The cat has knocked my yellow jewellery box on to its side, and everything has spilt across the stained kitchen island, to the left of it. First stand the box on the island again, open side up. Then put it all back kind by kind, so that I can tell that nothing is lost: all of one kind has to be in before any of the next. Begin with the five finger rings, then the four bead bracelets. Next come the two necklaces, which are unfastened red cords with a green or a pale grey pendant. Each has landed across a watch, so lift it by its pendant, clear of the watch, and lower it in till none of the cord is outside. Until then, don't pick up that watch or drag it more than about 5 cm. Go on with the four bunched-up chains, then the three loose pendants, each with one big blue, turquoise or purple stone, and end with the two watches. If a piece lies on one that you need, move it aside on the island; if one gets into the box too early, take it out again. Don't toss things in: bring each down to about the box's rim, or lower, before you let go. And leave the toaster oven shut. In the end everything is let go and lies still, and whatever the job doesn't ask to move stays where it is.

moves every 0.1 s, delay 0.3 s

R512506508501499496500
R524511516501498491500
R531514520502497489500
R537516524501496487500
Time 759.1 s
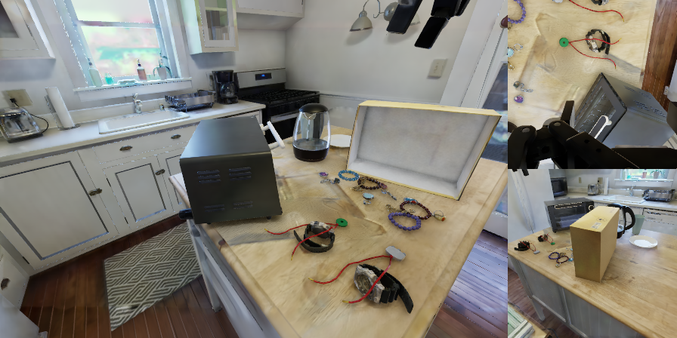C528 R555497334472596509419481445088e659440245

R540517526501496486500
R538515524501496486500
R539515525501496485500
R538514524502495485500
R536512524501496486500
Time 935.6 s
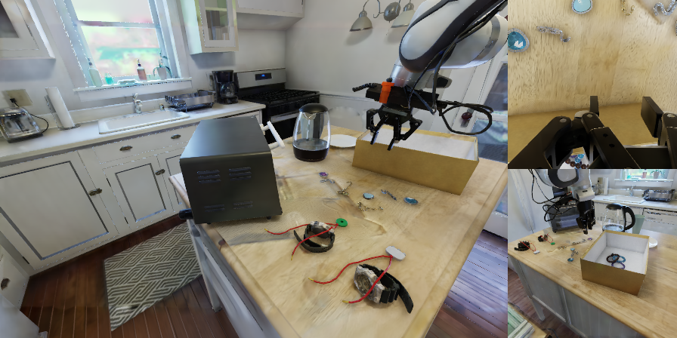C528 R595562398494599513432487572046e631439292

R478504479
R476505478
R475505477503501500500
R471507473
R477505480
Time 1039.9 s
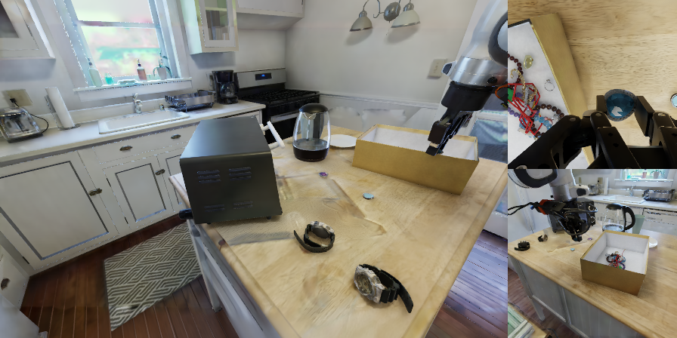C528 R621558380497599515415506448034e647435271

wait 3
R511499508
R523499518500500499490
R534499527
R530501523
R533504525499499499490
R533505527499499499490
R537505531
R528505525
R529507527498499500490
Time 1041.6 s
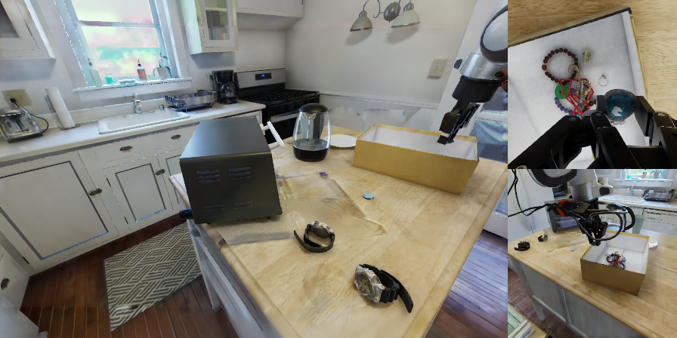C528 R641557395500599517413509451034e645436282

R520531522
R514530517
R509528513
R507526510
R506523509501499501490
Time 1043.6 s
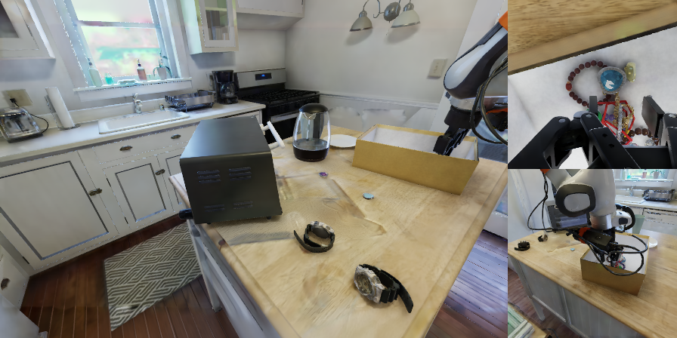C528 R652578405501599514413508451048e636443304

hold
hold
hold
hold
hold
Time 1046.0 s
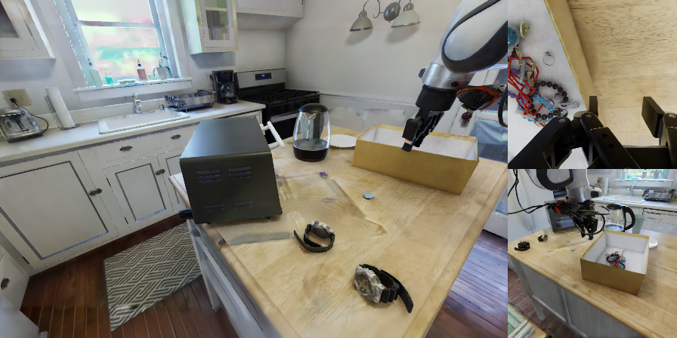C528 R614562393496599515413504451048e639437285

R462520480500503501500
R467518482499503501500
R466521482499503501500
R466524483499503501500
R463527482499503501500
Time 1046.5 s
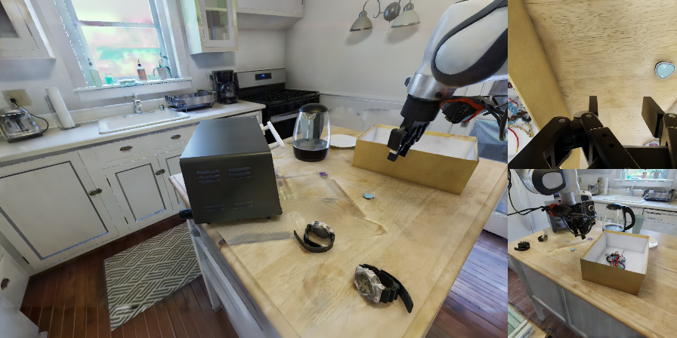C528 R601566387494599515413502451048e636437285

R469524484499503501500
R475531486496503499500
R482535489494503498500
R486536492493503497500
R487534496494503496500
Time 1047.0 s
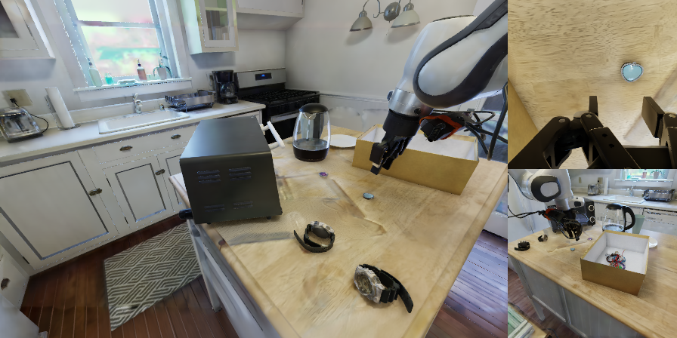C528 R589574382493599514413501451048e631438289

R489528498495502497500
R492523499495502497500
R494519500495502497500
R496516499495502497500
R497513498495502497500
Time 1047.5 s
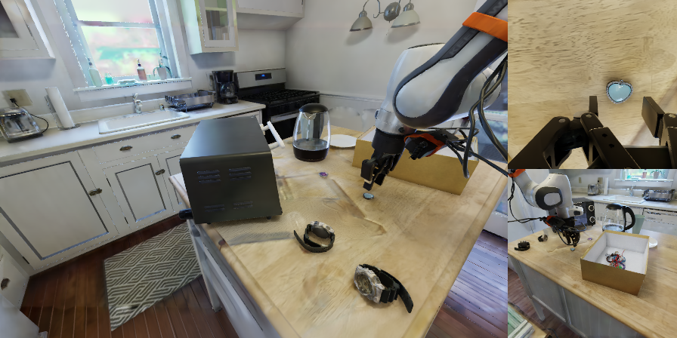C528 R585585379495600507412500452048e624442296

R498512497495502497500
R499511497495501497500
R499509497496501498500
R499508496496501498500
R499507496496501498500
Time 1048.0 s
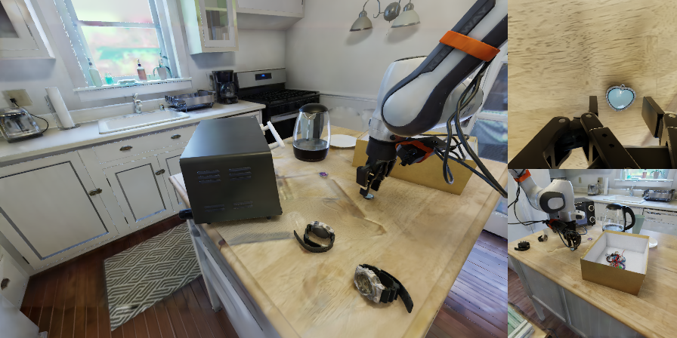C528 R584590380497600504412500453048e620445300

R500505496497501498500
R500504496497501498500
R500503496497501498500
R500502496497501498500
R500502496497501499500
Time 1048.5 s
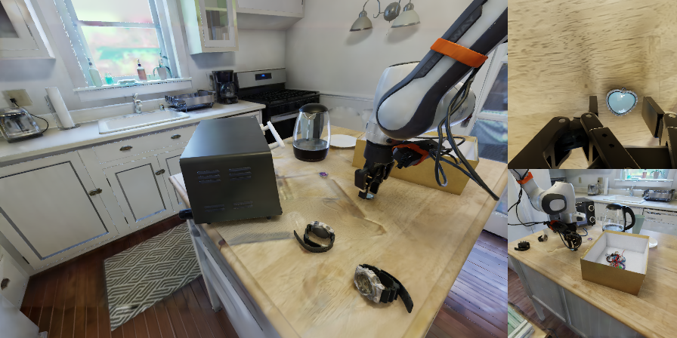C528 R584592380498600502412500453048e618446302

R500501496
R500501497
R499501498
hold
hold
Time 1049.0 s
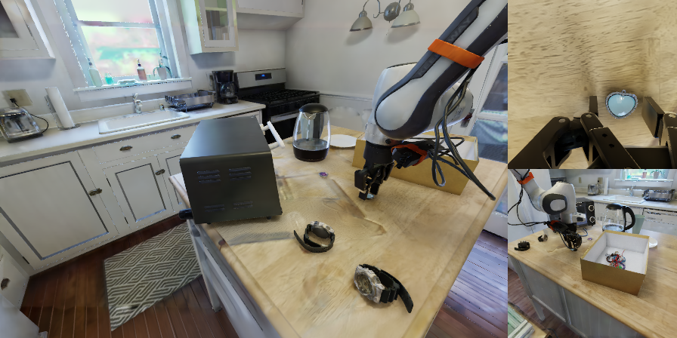C528 R584593379499600500412500453048e618446302

R499500499500500500460
R500500500500500500460
R500499500500500500460
R500499500500500500467
R500500499500500500471
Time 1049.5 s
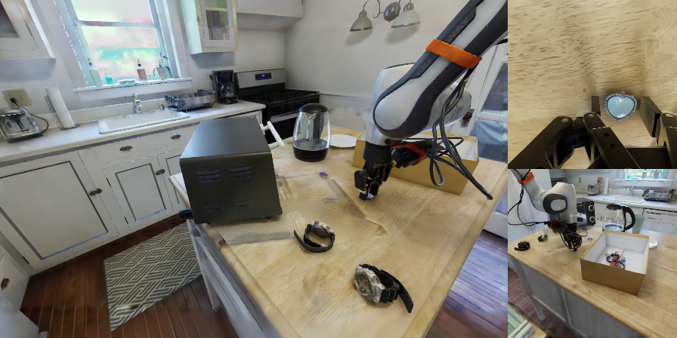C528 R584593379500600500412499453039e618446303

R500500499501500500471
R500500499501500500471
hold
hold
hold
hold
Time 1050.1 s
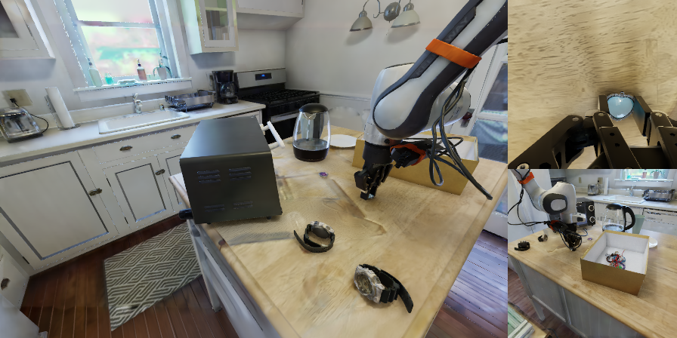C528 R583593379500600499412499453030e618446302

R502481501506500502490
R502461502511500505490
R505444505513500506490
R510432506512500505490
R517430511509499503490
R522433516506499501490
R526438519
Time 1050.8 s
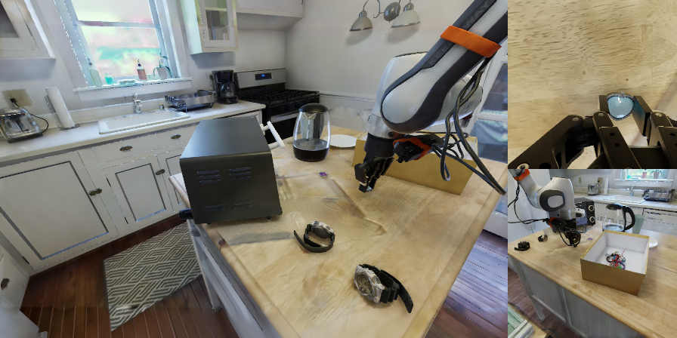C528 R582585382495600508411500454030e622443298

R527442523
R521459518
R516475512500498497490
R511489506499497497490
R509496503499497497490
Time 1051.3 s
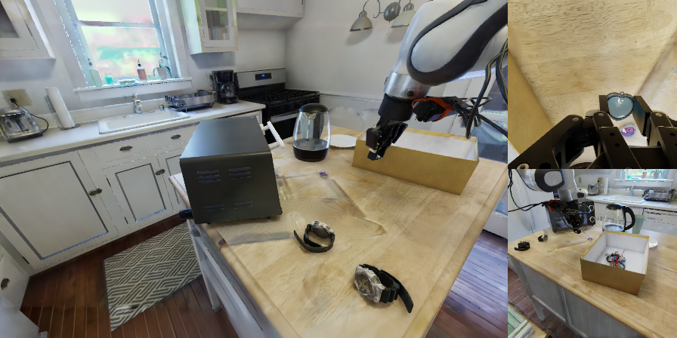C528 R588562388492599515410499456030e632438287

R508497503499497497490
R508497503500497497490
R507497504500497497490
R505498503
R503498502
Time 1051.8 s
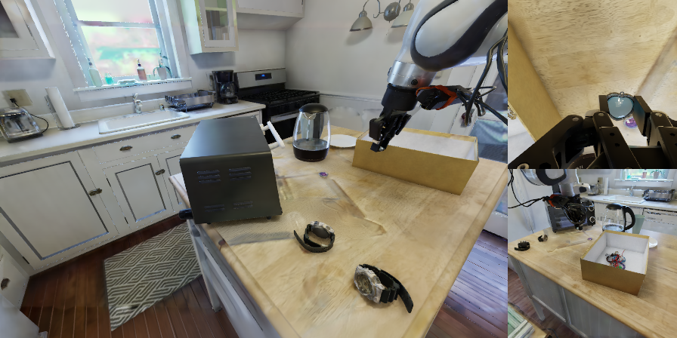C528 R589559390493599515410500456030e634437285

hold
hold
hold
hold
hold
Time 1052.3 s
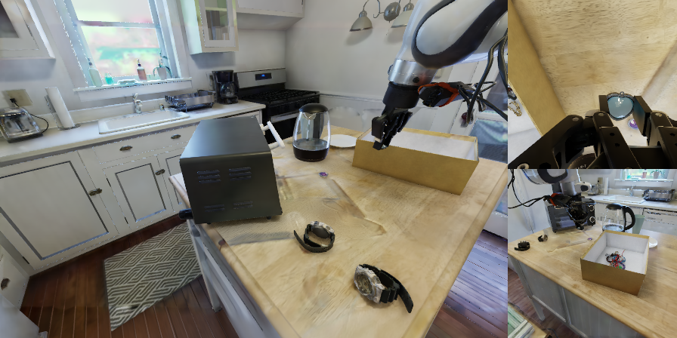C528 R591558391494599514411502454030e634437286

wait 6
R508501512
R517501525
R524501536500501500490
R526502542
R526503545500501500490
R524503545
R523503546499501500490
